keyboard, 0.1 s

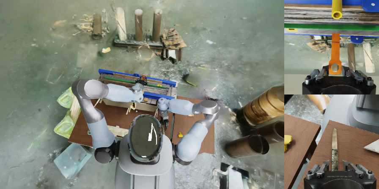R 172 1346 341, 7 87 -49, -99 0 -15, 33. L -2 1012 693, 18 51 84, -98 0 21, 31. Camera 1794, -1 88 47, 100 2 0

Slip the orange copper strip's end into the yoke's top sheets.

R> a1 f4 s3 L> x31
